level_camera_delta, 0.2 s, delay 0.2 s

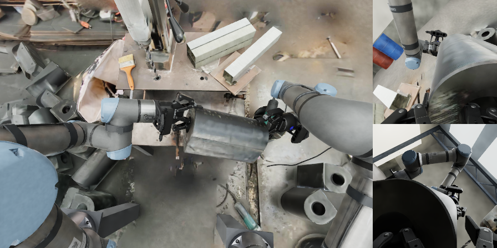R 232 712 209, -92 -31 -24, 12 -80 59, 70. L 11 651 250, 89 44 12, -23 64 -73, 48. Camera 893, -5 95 31, 100 5 0

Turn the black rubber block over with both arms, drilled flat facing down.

R502517502499500500499 L505493494502500499460
